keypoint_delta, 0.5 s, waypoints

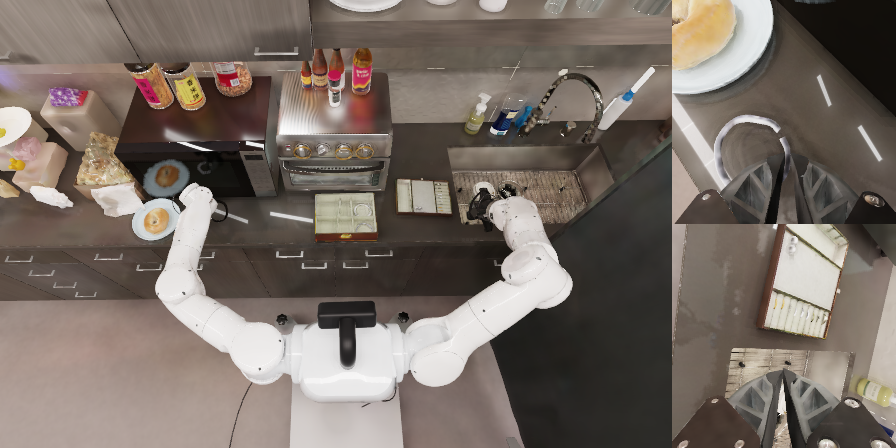R 476 1119 653, -13 81 58, -18 -59 79, 0. L -522 1207 661, -32 91 26, 63 0 78, 4. Camera 1253, -1 88 47, 100 1 0

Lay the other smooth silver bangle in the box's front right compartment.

R500500500500500500500500500 L660456447543501515541504531
